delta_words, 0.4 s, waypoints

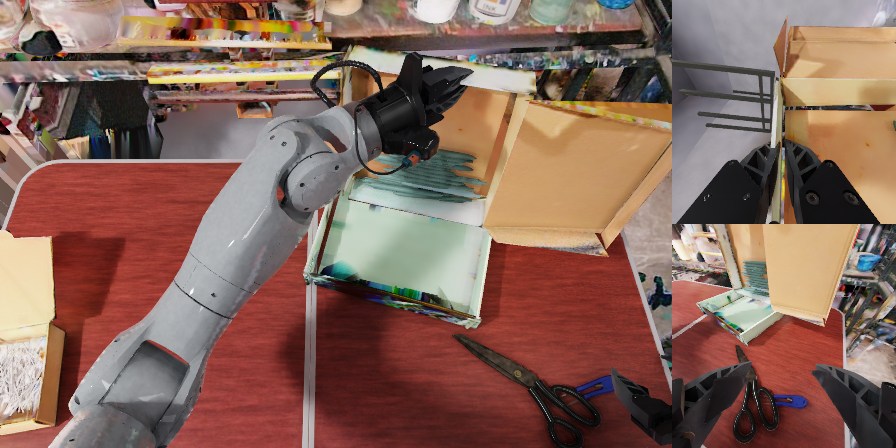R 412 669 148, -29 59 75, 94 1 35, 79. L 170 478 484, 84 1 54, 5 99 -9, 4. Camera 835, 0 88 48, 100 0 0

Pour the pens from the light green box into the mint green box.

L left 14 up 1 near 46 tipaway 11 ccw 1 tipright 3 close 4
